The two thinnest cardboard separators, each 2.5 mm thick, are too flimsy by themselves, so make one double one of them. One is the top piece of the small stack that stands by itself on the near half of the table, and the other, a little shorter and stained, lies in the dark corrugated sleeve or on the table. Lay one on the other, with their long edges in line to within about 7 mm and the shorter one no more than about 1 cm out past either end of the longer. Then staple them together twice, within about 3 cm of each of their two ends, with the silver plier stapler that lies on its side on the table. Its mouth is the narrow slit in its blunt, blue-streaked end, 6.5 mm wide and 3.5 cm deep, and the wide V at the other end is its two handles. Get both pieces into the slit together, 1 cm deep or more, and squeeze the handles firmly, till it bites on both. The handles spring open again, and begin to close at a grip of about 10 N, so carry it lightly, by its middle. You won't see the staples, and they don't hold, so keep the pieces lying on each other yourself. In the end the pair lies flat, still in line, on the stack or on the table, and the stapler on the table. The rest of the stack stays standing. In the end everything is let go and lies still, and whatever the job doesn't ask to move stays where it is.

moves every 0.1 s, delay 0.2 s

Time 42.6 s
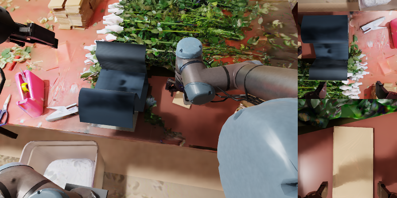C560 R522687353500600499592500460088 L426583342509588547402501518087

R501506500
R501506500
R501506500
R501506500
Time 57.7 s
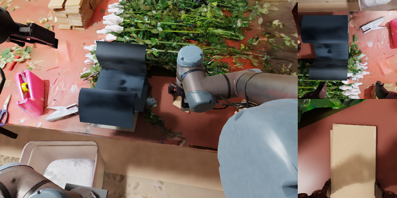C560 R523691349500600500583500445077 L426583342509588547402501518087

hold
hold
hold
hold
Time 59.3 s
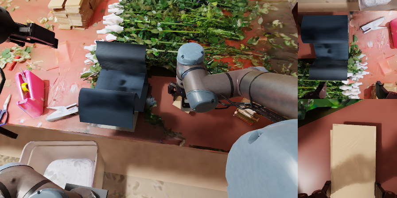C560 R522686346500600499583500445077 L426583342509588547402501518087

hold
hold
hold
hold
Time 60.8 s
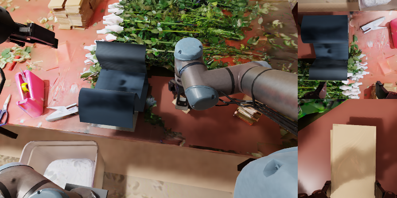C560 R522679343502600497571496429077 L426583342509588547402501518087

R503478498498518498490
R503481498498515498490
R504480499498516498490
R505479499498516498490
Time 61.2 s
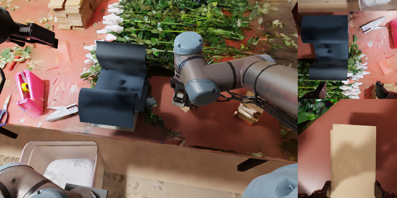C560 R522674342503600495560494420077 L426583342509588547402501518087

R506478500497518498490
R506481500498515499490
R506481501497516499490
R507480501497516499490
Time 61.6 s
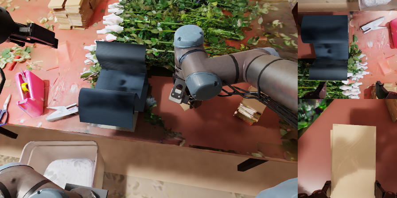C560 R523669341504600492549491413077 L426583342509588547402501518087

R508479501497518499490
R507481501498515499490
R508481502498516499490
R509480502497517499490
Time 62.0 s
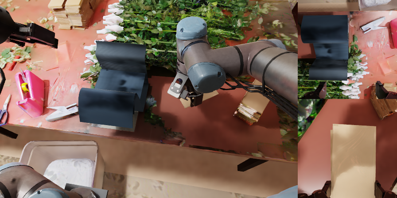C560 R525665341504599489537488408077 L426583342509588547402501518087

R510479503497518499490
R509482503497516500490
R510482503497516500490
R511482503497517500490
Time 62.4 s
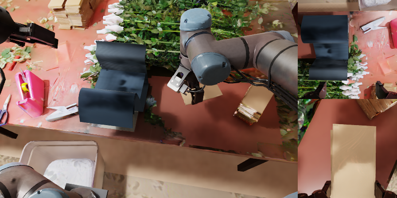C560 R527660341503599486524486404077 L426583342509588547402501518087

R512481504497518500490
R511483504498515500490
R511483504498516500490
R512482504497516500490
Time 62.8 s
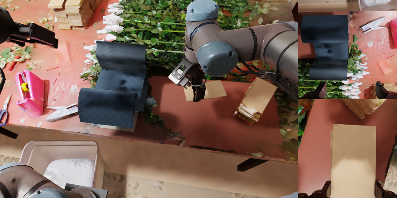C560 R529656342501599483510483402077 L426583342509588547402501518087

R513481505497518500490
R511484504497515500490
R512484505497516500490
R513484505497517500490
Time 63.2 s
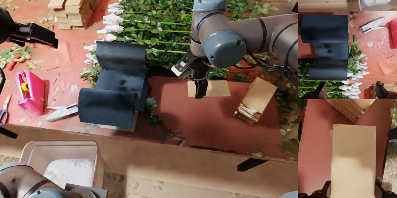C560 R532652342499598481497481402077 L426583342509588547402501518087

R515483505497518500490
R513485505498516500490
R514485505498516501490
R514485506497517501490
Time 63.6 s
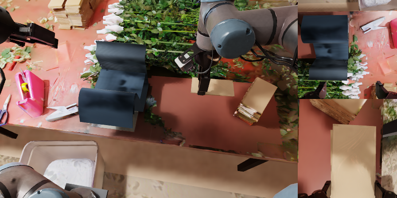C560 R535648343496598479484478404077 L426583342509588547402501518087

R516484506497518501490
R514486506497515501490
R515486506497516501490
R515486506498516501490
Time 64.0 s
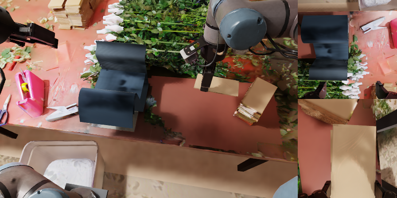C560 R538645344493597477471476407077 L426583342509588547402501518087

R516486507497518502490
R514488506498515501490
R515488506498516502490
R516487506498517502490
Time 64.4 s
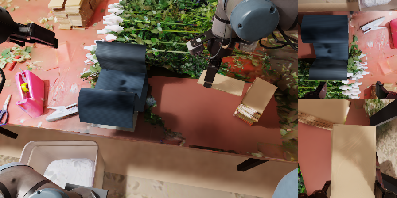C560 R541642346489596476459474413077 L426583342509588547402501518087

R518487507498518502490
R515488506498516502490
R515490506498514501490
R513491506498513501490
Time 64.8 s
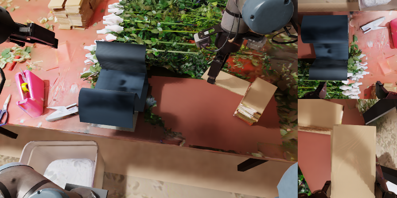C560 R545639347484596476448471420077 L426583342509588547402501518087

R513492505498512501490
R512492505499511501490
R511493505499510501490
R510494505499510501490
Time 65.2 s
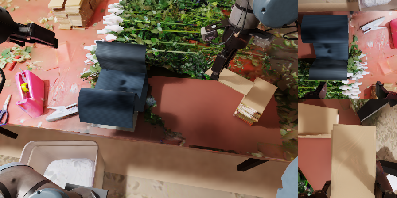C560 R548637348480595477439469427077 L426583342509588547402501518087

R509494504499508501490
R508495504499507501490
R508495503499507501490
R507496503499506501490
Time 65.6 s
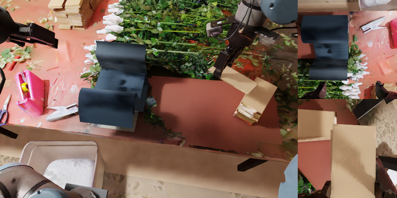C560 R550636349478595477434468432077 L426583342509588547402501518087

R507496503500506501490
R506497503500505501490
R506497503500505501490
R505497503500505501490
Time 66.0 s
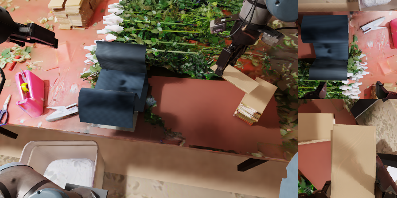C560 R552635349476594478431467436077 L426583342509588547402501518087

R505497502500504501490
R505497502500504501490
R504497502500504500490
R504497502500503500490
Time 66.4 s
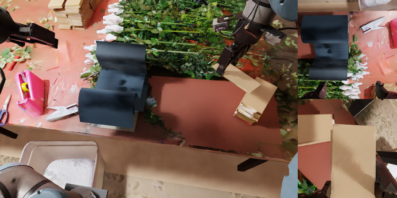C560 R553634350474594478429466438077 L426583342509588547402501518087

R504498502500503500490
R505498503500503501490
R505498503500504501490
R505497503500504501490
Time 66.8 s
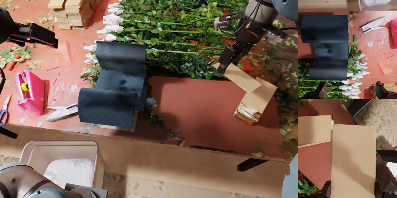C560 R554634350474594479427466440077 L426583342509588547402501518087

R505497502499504501490
R504498502499503500490
R503498502
R502499502
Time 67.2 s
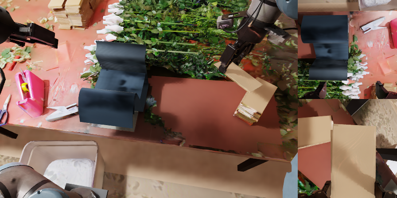C560 R555633350472594479426465443077 L426583342509588547402501518087

R502500501
R502500501
hold
hold
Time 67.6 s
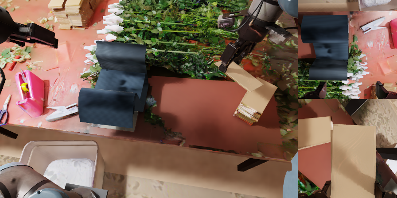C560 R555633350472594479425465444077 L426583342509588547402501518087

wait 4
L500502501500499500500
L498507503498495498500
L496516507497490497500
L493527512494483495500
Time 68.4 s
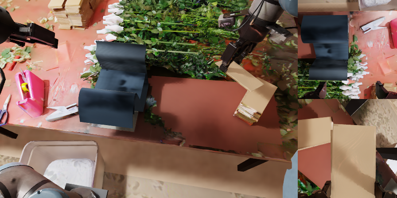C560 R556633351472594479425465444077 L426584342509588547402501518087

L489538515492476492500
L485549518490470490500
L480559519488463489500
L475569519487458488500
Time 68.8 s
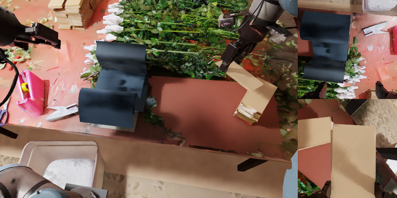C560 R556633351472594479425465444077 L424589345507589545400505506087

L471577518486453487500
L466583515486449487500
L463587511485446487500
L459589505485444487500
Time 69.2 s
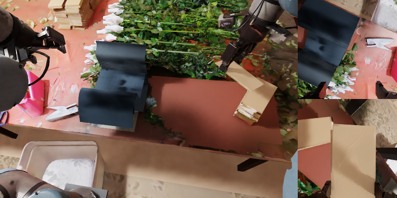C560 R556633351472594479425465444077 L419604350503593537405514472087

L458590499486443488500
L457589494486444489500
L458586489487445490500
L460581484487448491500
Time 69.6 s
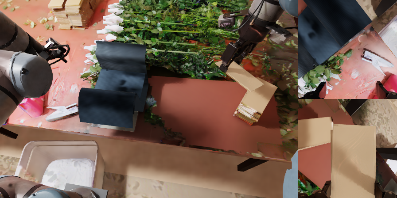C560 R556633351472594479425465444077 L409625352499597525430517431087

L463574481488451492500
L467566480489456494500
L472557480491462495500
L478546482493469496500
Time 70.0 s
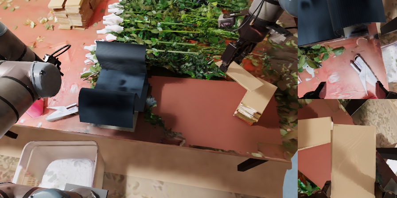C560 R555633351472594479425465444077 L400645349498599514467512406087

L484533486495478497500
L490521491497486498500
L494512494498492499500
L497507497499496500500
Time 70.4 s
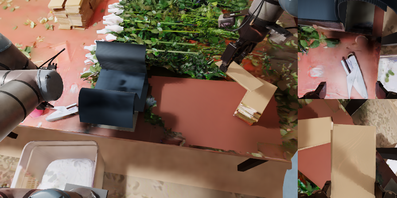C560 R555633351472594479425465444077 L394657344499600507494507400087

L498504498
L499502499
hold
hold
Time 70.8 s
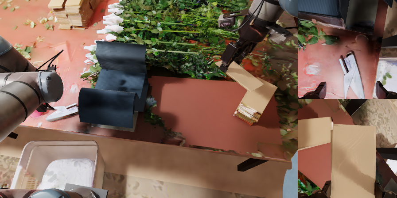C560 R555633351472594479425465444077 L393659343499600506499505400087

L498512501499496500500
L493539502497489499500
L488565501495481498500
L487571500495479498500
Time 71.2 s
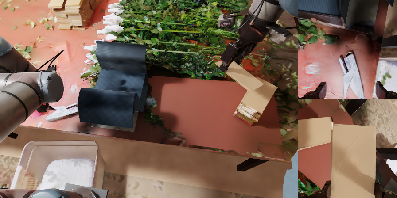C560 R555633351472594479425465444077 L392660343499600505501505400087

L490557499496483498500
L494538498497489499500
L497521499498494499500
L499510499
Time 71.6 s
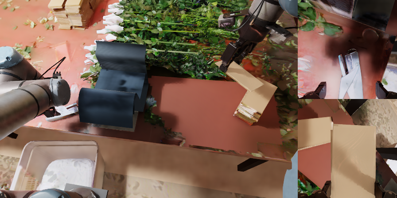C560 R555633351472594479425465444077 L390674344499600501516501401087

L500505500
hold
hold
hold
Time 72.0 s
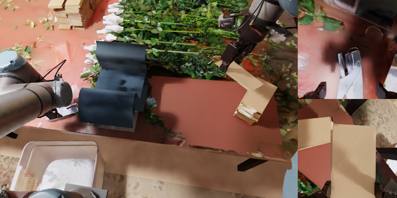C560 R555633351472594479425465444077 L389678343500600500519500402087

hold
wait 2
L500502500501500500484
L500506500501500500484
L500509500501500500484
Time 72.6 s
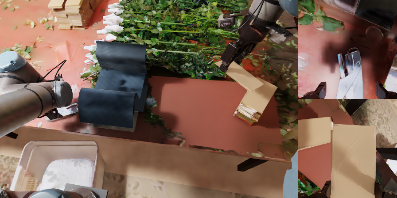C560 R555633351472594479425465444077 L389679343500600500520500402087

L500512500
L500512499500500500493
L500512499
L501511499
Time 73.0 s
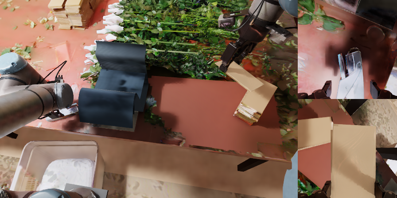C560 R555633351472594479425465444077 L389680344500600501519500402071

L501510499
L501509500
L501508500
L501507500
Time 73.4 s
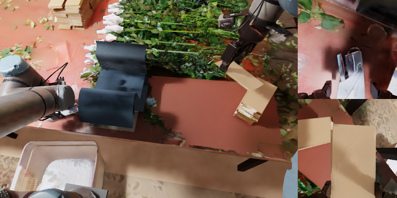C560 R555633351472594479425465444077 L389683343500600500519500402071

L501507500
L500506499
L500506499
L500505499
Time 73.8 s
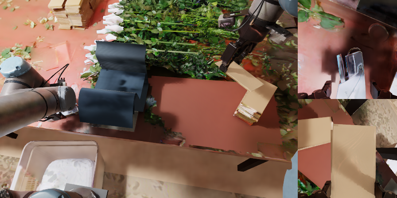C560 R555633351472594479425465444077 L389684344500600500520500402071

L500505499
L500505500
L500505500
L500505500
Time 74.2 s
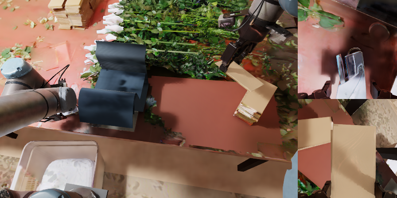C560 R555633351472594479425465444077 L389686343500600500520500402071

L500505499
L500505499
L500505499
L500505499
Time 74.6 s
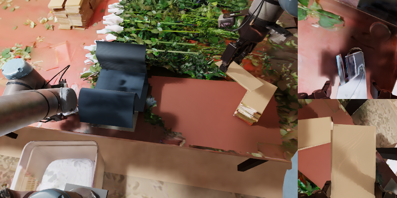C560 R555633351472594479425465444077 L389687344500600500520500402071

L500504499
L500503499
L500502500
hold
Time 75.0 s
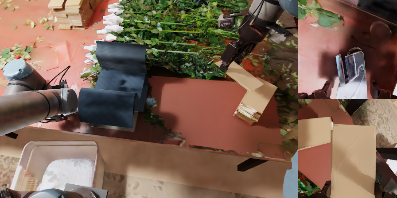C560 R555633351472594479425465444077 L389688343500600500519500402071

hold
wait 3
L500499500500500500475
L500499500500500500475
L500499500500500500475
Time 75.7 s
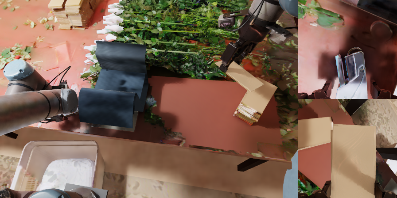C560 R555633351472594479425465444077 L389688343500600500519500402071

hold
L500499500500500500484
L500499500500500500494
L500500500500500500495
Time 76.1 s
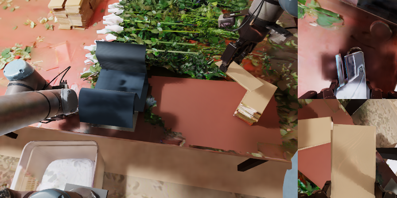C560 R555633351472594479425465444077 L389688343500600500519500402052

L500500501500500500495
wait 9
L500497500
L500494500
L500488500
L500482500
L500482500
L500486500
L500490500
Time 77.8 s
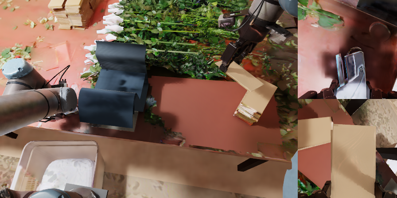C560 R555633351472594479425465444077 L389686343500600500519500402052

L500494500
L500497500
hold
hold
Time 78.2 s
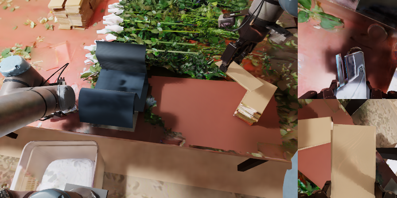C560 R555633351472594479425465444077 L389683343500600500519500402052

hold
L500493500500502500490
L500488500500504500490
L500482500500506500490
L500481500500507500490
L501479500500508500490
